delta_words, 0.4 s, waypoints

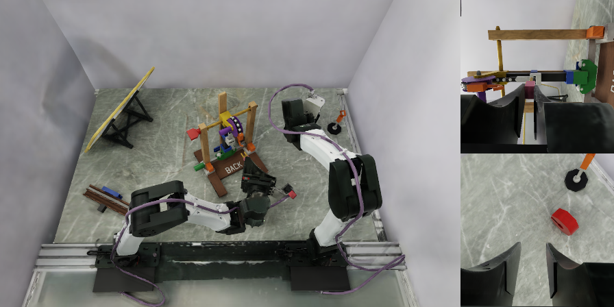R 276 830 614, 46 54 70, 83 1 -55, 35. L 71 777 432, 16 2 99, -2 100 -2, 12. Camera 963, 1 86 51, 100 -1 0

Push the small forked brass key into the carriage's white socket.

R right 63 down 19 away 26 tipaway 7 cw 13 tipright 9 open 1 L left 23 down 3 away 27 tipaway 1 ccw 4 tipright 1 close 12
